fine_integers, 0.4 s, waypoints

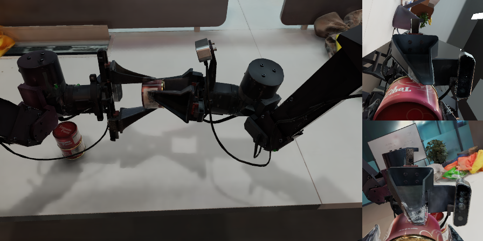R 302 27 196, 9 99 13, 94 -4 -34, 60. L 302 40 186, 13 -99 -3, 36 2 93, 52. Camera -91 -8 533, 68 -2 -73, -3 -100 0
30228,2688,19628,-12928,-8198,-10677,5968,30191,3952,18603,15537,3918,-1849,5184

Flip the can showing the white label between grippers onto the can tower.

30136,1770,19160,-13112,-8196,-10547,8780,30300,4976,18576,15597,3916,-1752,3846
